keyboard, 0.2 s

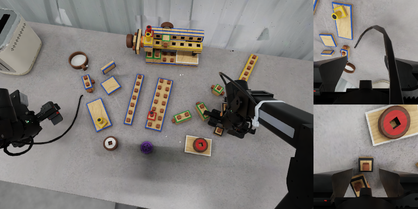R 238 709 188, -1 100 -1, -91 0 41, 49. L -319 577 173, 5 91 40, -84 25 -48, 70. Camera 757, 0 93 37, 100 0 0

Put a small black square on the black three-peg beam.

R> f16
